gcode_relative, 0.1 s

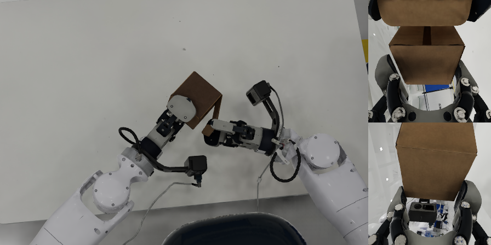R 431 -58 199, 37 92 14, 7 13 -99, 84. L 484 -13 203, 66 -74 -14, -3 15 -99, 90. Camera 196 39 1297, 23 -4 -97, -17 -99 0

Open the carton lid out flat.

T1 G91 G1 X0.0 Y0.0 Z0.0 A0.0 B0.0 C0.0 S81.7
T2 G91 G1 X0.0 Y0.0 Z0.0 A0.0 B0.0 C0.2 S49.4
